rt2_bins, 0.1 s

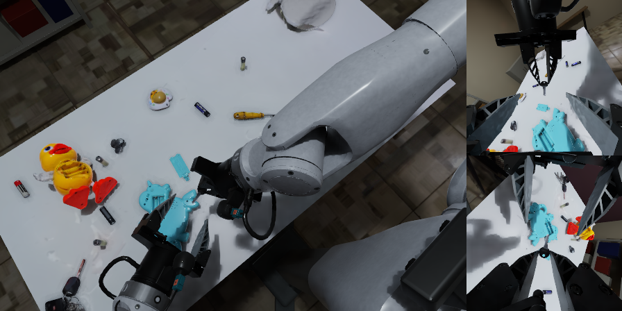R 335 121 165, 36 44 -82, 75 40 54, 18. L 322 174 169, 46 -79 -41, -81 -18 -56, 83. Camera 211 157 747, 23 -20 -95, -66 -75 0

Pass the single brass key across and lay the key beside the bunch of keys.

0 128 128 128 128 128 128 235 129 127 126 128 128 128 127
